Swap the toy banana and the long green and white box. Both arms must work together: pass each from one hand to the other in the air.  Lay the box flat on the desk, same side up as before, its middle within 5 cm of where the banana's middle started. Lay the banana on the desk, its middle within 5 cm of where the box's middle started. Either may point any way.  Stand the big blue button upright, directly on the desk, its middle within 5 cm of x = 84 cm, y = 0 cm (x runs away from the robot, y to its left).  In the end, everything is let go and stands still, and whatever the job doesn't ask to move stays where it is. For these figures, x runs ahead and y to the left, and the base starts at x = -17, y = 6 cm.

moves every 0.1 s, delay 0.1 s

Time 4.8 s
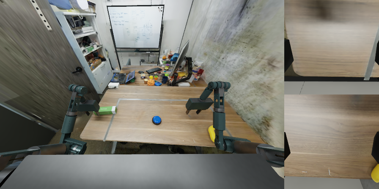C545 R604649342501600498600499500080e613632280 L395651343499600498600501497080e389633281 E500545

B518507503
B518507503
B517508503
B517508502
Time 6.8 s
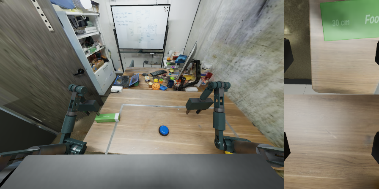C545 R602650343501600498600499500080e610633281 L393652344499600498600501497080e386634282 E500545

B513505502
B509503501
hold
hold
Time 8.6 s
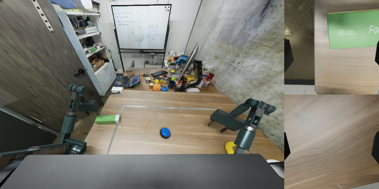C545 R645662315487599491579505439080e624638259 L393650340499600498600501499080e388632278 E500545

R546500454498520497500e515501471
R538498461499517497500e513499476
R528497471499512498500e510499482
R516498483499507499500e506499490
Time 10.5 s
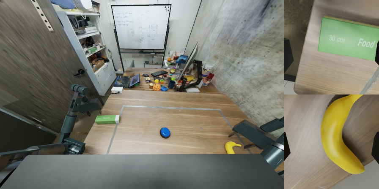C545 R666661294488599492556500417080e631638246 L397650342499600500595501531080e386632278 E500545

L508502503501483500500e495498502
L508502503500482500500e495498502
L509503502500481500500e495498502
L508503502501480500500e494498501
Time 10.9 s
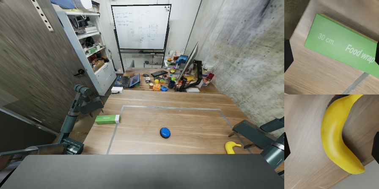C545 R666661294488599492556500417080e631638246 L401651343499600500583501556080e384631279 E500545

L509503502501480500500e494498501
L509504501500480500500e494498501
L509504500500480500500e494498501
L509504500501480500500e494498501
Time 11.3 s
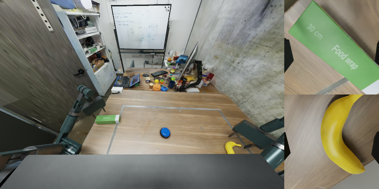C545 R666661294488599492556500417080e631638246 L405653344499600501564500577080e381630279 E500545

L509504499500481500500e495498501
L509504499500481500500e495498501
L508504499500481499500e495498501
L508504498500482499500e495498501
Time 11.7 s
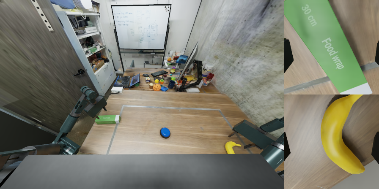C545 R666661294488599492556500417080e631638246 L409655343500600501535499594080e379630279 E500545

L508504498500483500500e496498501
L507505498499484500500e496498501
L506504498499485500500e496498501
L505503498500487500500e496499500
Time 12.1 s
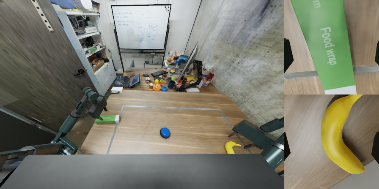C545 R666661294488599492556500417080e631638246 L412656343500600501510500600080e377629280 E500545

L505504498500489500500e497499500
L504503498499490500500e497499500
L503502498499492500500e498499500
L502502498500495500500e498500499
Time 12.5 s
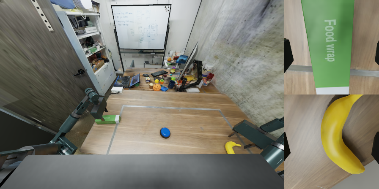C545 R666661294488599492556500417080e631638246 L414657342500600500496500600080e376628280 E500545

L501501499500497500500e498500499
Le499500500
hold
hold
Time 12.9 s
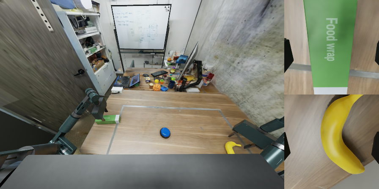C545 R666661294488599492556500417080e631638246 L415658342500600500493500600080e376628280 E500545

hold
hold
R498506499500499500485 L501505499
R496511497500498499485 L501509499
R495512496500499499495 L501510499
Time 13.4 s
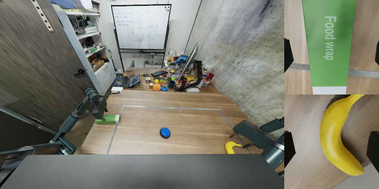C545 R667662294489599492557500418068e631639245 L415658342500600501493499600080e376628280 E500545

R494513496 L501511498
R495513497500499501500e500501483 L501511498500501500500
R496510497e505499483 L501508498
R498510496 L500509499
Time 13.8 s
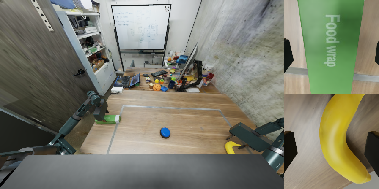C545 R663668292488599493558501419066e628640240 L416663342500600501493499600080e375630278 E500545

R498512498 L500513500
R498513499 L500514499
R498513499e501499488 L499514499
R498513498e502499486 L499514500
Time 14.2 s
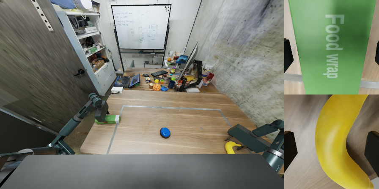C545 R663674292488599493558501419066e627640236 L416669342500600501493499600080e375631275 E500545

R499508497 L500509500
R499504499 L500505499
R500504500 L500504500
R500504500 L500504500e504503496
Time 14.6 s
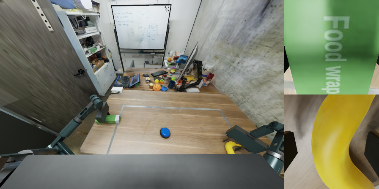C545 R663676292489599493558500419066e628640233 L416672342500600501493499600080e374631274 E500545

R499504500e506497491 L500504500e504503496
R499503499500499500460e506497491 L500503499500500499460
R501501498500499499460 L499501499500500500460
R500500500500500499460 L500500500500500500460
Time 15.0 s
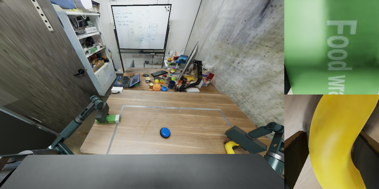C545 R662678291489599493559501419035e629640231 L415673341500600501494499600052e375632273 E500545

R500500500500500500466 L500500500500500500460
R500500500500500500467 L500500500500500500460
R500500500500500500467 L500500500500500500460
hold
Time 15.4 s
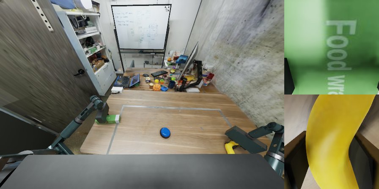C545 R662678291489599493559500419034e629639231 L415673341500600501494499600052e375632273 E500545

R500492500 L500492500
R500485500 L500485500
R501480501 L501484500
R501476501 L500483501
R501475501e517493502 L500482501
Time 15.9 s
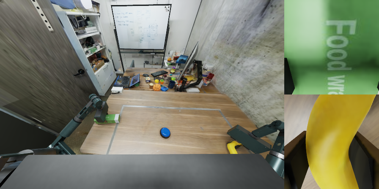C545 R662670290489599492559500419034e632638233 L415667341500600500494500600052e376631275 E500545

R501475501e519492501 L500482501
R502476499 L501483501
R501476500 L501483501
R501486501 L500490501
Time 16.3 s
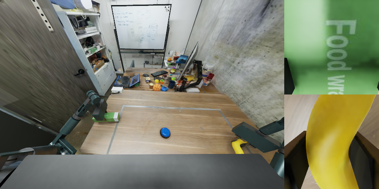C545 R662659290489599492559500419034e637636235 L415660341500600500494500600052e376630278 E500545

R501497501 L500497501
hold
hold
L503501504e502499503
L511504516e509495512
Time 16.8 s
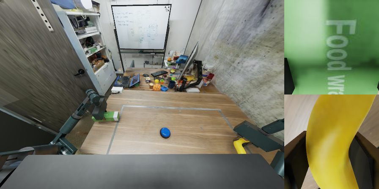C545 R662658291489599492559500419034e638635236 L415659341500600500494500600052e378629280 E500545

L520507530499500499490e516491522
L527508540e523486529
L532506545e527481533
L533504545e528477534
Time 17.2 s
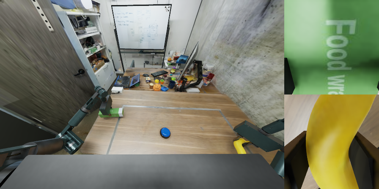C545 R662658291489599492559500419034e638635236 L425662355501600499493501600052e385624289 E500545

L531503542e527475531
L526501536e525476527
L519499527501500501490e520480520
L512498516e512487512
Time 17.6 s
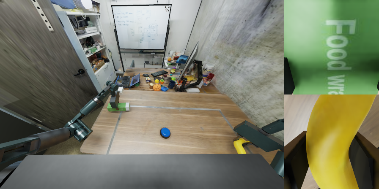C545 R662658291489599492559500419034e638635236 L437664372501600499493501600052e395615301 E500545

L505499506e505494505
hold
hold
hold
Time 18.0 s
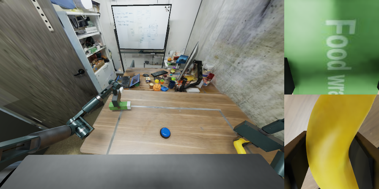C545 R662658291489599492559500419034e638635236 L438664375500600500493500600052e397613304 E500545

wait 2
L500506500
L499512500
L499514500499501501490
L499513500
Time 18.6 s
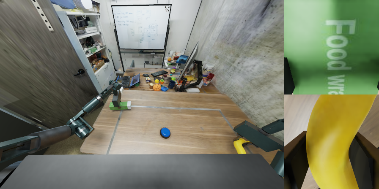C545 R662658291489599492559500419034e638635236 L439666376500600500494500600052e397613303 E500545

L500510500
L500509499
L499507499
L500505500
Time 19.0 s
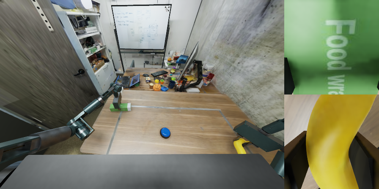C545 R662658291489599492559500419034e638635236 L438672375499600499494501600052e398614303 E500545

L500505500
L500505500
L500502500500500500529
L500500500500500500529
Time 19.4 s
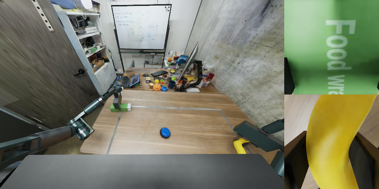C545 R662658291489599492559500419034e638635236 L439673375500600500494500600063e398614302 E500545

L500500500500500500517
hold
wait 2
L500493500
L500485500
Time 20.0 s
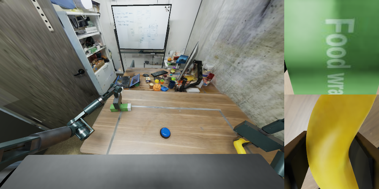C545 R662658291489599492559500419034e638635236 L438672375499600499494501600080e397613303 E500545

L500468500e495490508
L500453501e495485512
L499447503
L500448502
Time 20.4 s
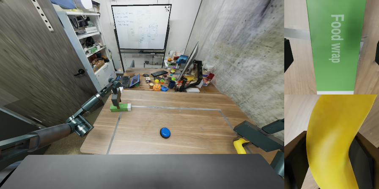C545 R662658291489599492559500419034e638635236 L438655375499600499494501600080e397608307 E500545

L501448501
L501448501
L501470502
L501493502
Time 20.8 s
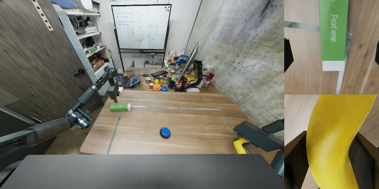C545 R662658291489599492559500419034e639635236 L438634376499600500494500600080e398602311 E500545

hold
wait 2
R500480500
R500460500
R502474502
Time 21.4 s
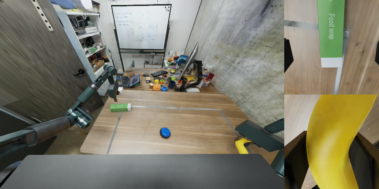C545 R662652290488599491559500419034e640635238 L438634376499600500494500600080e398601312 E500545

R502494502
hold
hold
R499501501e500500501
R497503504500502501490e498501503
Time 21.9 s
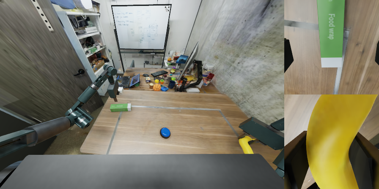C545 R663647291490599493559500419034e643633241 L438635376499600500494500600080e398601312 E500545

R494506509500504502490e496502506
R490509513500505503490e494503508
R486512517499507504490e492504510
R483514521499508505490e489504513
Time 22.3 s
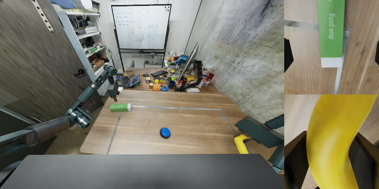C545 R659651295486599493553501415034e641634243 L438635376499600500494500600080e398601312 E500545

R479515525499509505490e487505515
R474517529498510505490e485505517
R470517532498510506490e484505519
R465517535498511506490e482504520
